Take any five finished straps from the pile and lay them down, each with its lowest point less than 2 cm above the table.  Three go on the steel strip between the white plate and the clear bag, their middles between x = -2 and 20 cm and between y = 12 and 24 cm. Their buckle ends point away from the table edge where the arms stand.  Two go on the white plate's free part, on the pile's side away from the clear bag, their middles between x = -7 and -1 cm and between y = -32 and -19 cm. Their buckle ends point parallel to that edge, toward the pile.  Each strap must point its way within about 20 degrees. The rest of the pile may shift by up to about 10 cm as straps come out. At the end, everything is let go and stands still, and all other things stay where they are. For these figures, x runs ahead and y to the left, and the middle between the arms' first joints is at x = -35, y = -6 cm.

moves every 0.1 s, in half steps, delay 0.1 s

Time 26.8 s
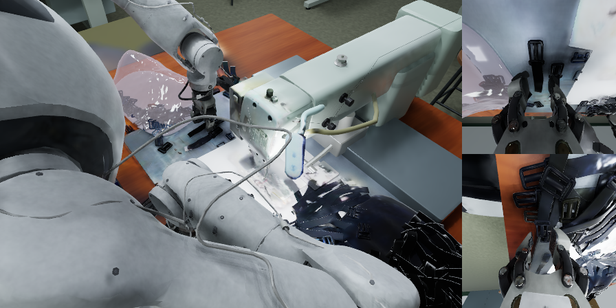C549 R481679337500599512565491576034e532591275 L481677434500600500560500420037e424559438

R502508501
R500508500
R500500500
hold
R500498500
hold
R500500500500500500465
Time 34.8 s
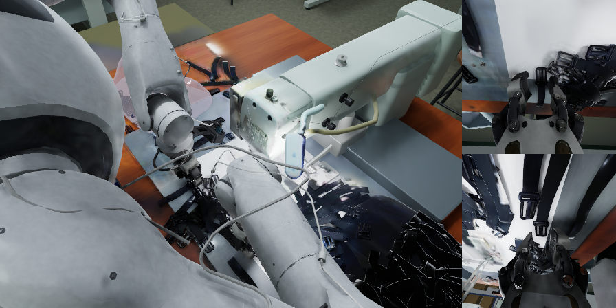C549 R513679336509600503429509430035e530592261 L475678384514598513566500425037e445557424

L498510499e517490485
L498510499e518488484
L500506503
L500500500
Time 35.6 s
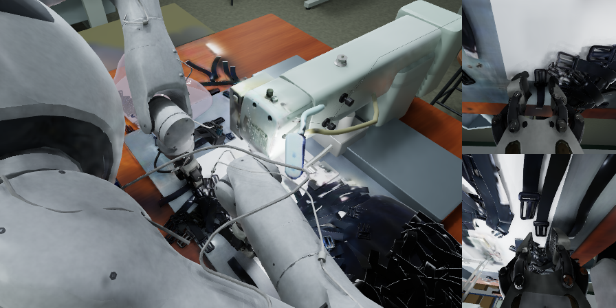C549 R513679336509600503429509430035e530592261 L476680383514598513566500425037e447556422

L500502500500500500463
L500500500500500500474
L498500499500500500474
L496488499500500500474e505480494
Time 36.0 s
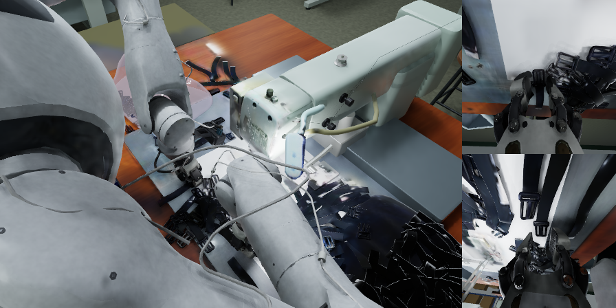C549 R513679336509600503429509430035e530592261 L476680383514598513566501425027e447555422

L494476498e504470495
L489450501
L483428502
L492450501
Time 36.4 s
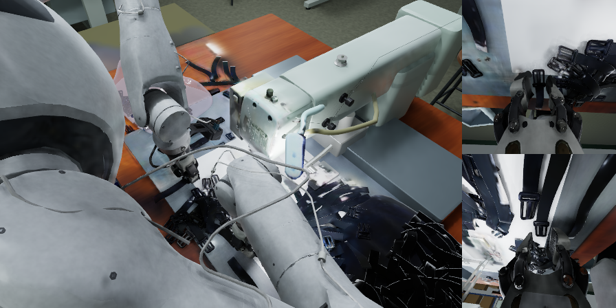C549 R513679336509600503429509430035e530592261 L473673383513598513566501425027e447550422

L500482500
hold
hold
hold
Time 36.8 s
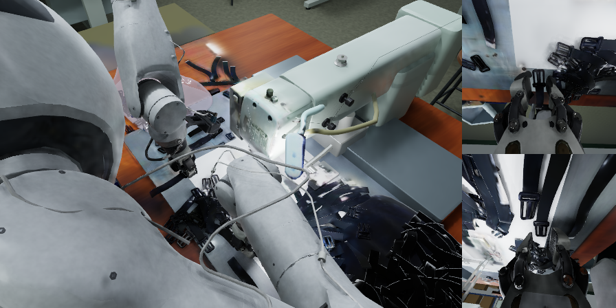C549 R513679336509600503429509430035e530592261 L472669383514598513566501425027e444546424

R498470499 L486496522
R495440496 L470494545
R502416458503500500509 L453492585500502500490
R506410418503500500509 L447490613
R508434412501500498512e492434407 L464490637502500501490
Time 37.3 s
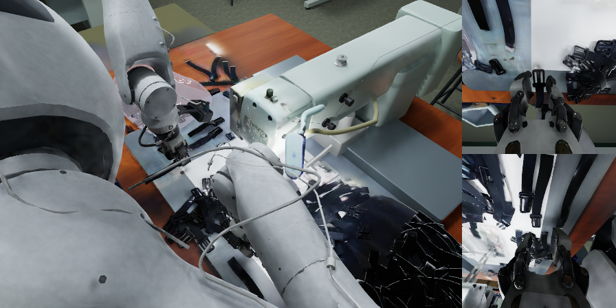C549 R511666329508600502429508430040e531587255 L466667395515598512565499424027e437541429

R505458428501500498507e486444423 L489492644
R502480458 L532496644503500500490e452482519
R503494487 L560500638e477502513
L585504625
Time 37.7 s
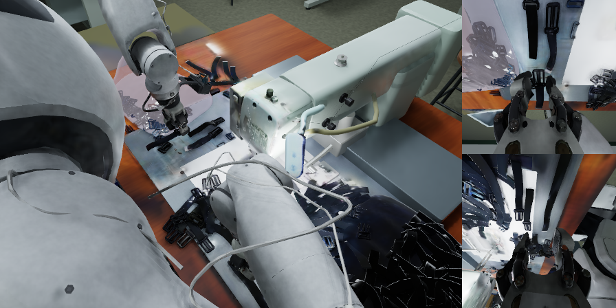C549 R512659317509600503429508430048e529578241 L467667422514598511563500422027e426535434

L592508616501500498490
L595514605
Re508484506 L591520601e534564496
Re509482507 L563540569e527574498
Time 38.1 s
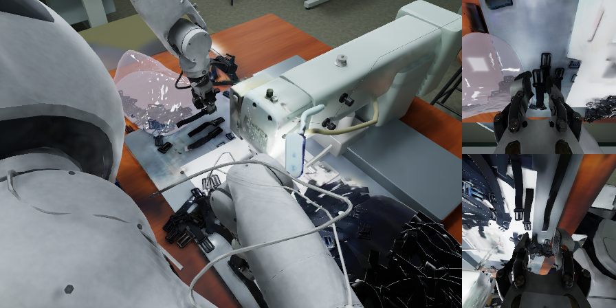C549 R512659317509600503429508430048e529577241 L486668445515598511563499422027e431541432

L536558538
L514558511
L506544505
L500524500500502500514
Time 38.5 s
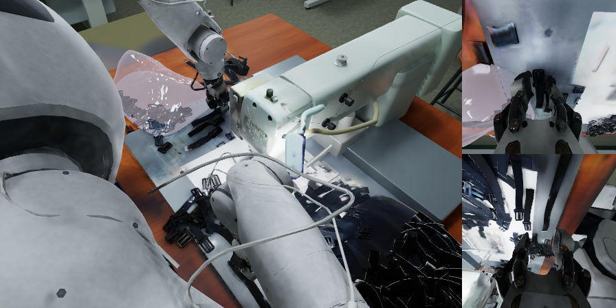C549 R512659317509600503429508430048e530576242 L493677453515598512563500423027e436552431

L500510497500502500510
Re505488507 L500506497499502502508
Re505488507 L498504499
L498504499
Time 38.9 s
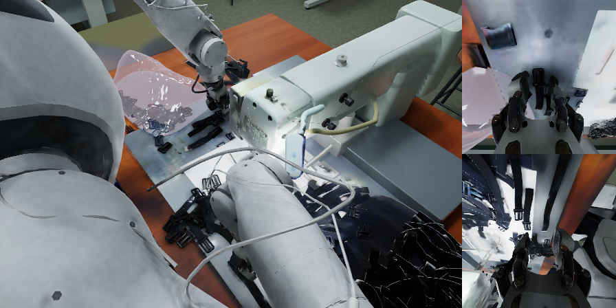C549 R512659317509600503429508430048e531575242 L493679453516598512563499422037e437555431

L497504498
L498502499
hold
hold
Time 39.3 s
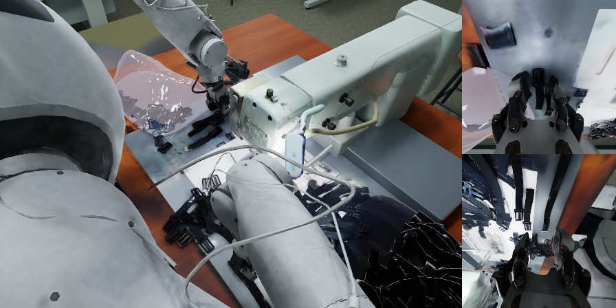C549 R512659317509600503429508430048e531574242 L493679453515598512563499422037e437555431

hold
hold
L495474496
L491448493
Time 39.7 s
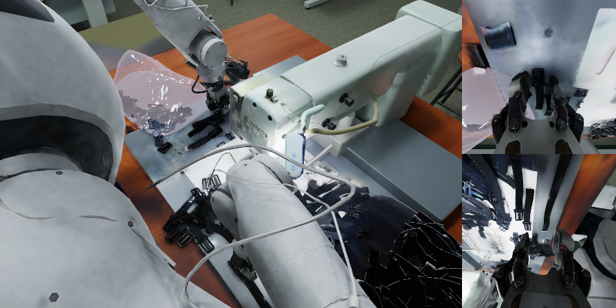C549 R512659317509600503429508430048e531574242 L493679453515598511562500422037e436553431

L479412491501500498507
L464390487501500498507
L464404487500500497511e430426521
L469430488500500497508e435450518
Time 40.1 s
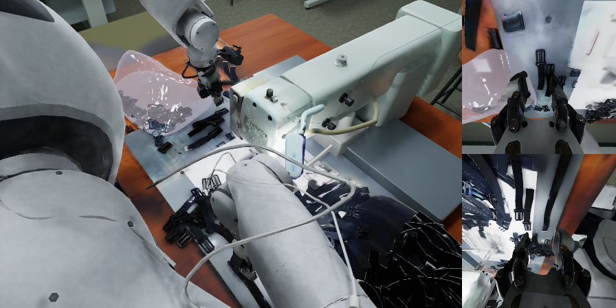C549 R512659317509600503429508430048e531574242 L487663450514598512562500422044e429540434

L483464489498498499505
L500484497
L502496501
hold
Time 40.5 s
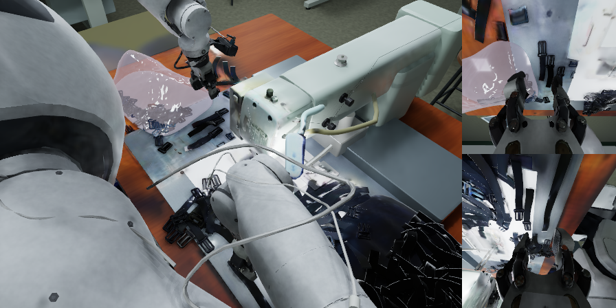C549 R512659317509600503429508430048e531574242 L483656449515598512562500422050e422535435

hold
hold
hold
hold
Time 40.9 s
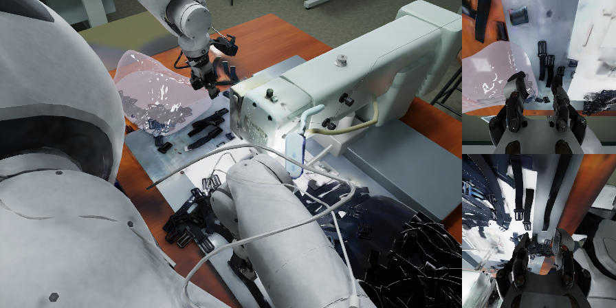C549 R512659317509600503429508430048e531574242 L483656449515598512562500422050e422535435

hold
hold
hold
hold
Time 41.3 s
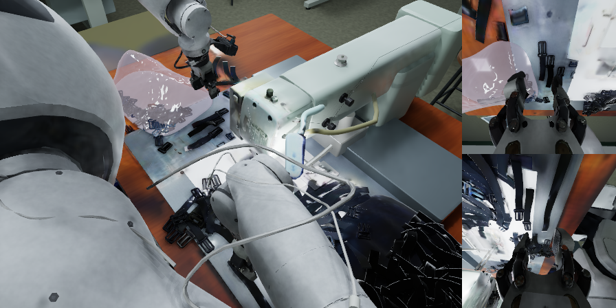C549 R512659317509600503429508430048e531574242 L483656449515598512563500422050e422535435

hold
hold
hold
hold
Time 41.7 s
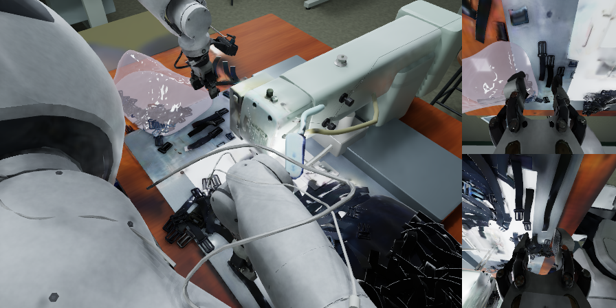C549 R512659317509600503429508430048e531574242 L484656449515598512563500422050e422535435

done
